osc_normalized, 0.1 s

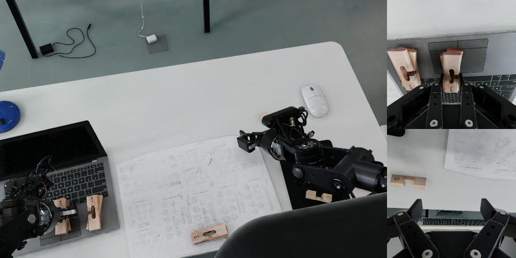R 499 -172 70, 70 16 -70, -22 98 1, 86. L 346 377 50, 26 0 -97, -2 100 -1, 28. Camera 85 72 964, 44 -7 -90, -16 -99 0

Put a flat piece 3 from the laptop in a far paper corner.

[0.025, -0.079, -0.018, -0.007, 0.006, -0.083, -0.95, 0.035, -0.067, 0.039, 0.008, -0.001, 0.009, 0.66]
